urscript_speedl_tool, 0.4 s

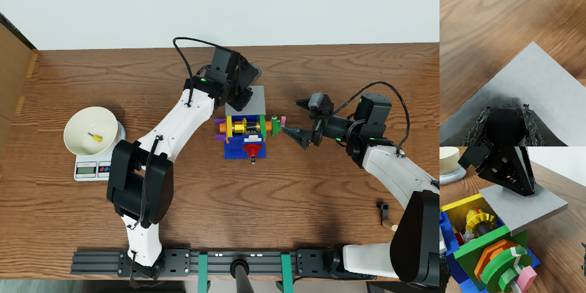R 177 627 312, -84 28 46, 48 2 88, 92. L 46 656 410, 45 77 45, 71 -1 -70, 20. Camera 799, -4 94 34, 100 4 0

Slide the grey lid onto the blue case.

speedl(in_tool([0.000, 0.000, 0.000, 0.00, 0.00, 0.00]), a=5) # right
rq_move(1) # right
speedl(in_tool([-0.015, 0.018, -0.010, 0.00, 0.00, 0.00]), a=5) # left
rq_move(255) # left
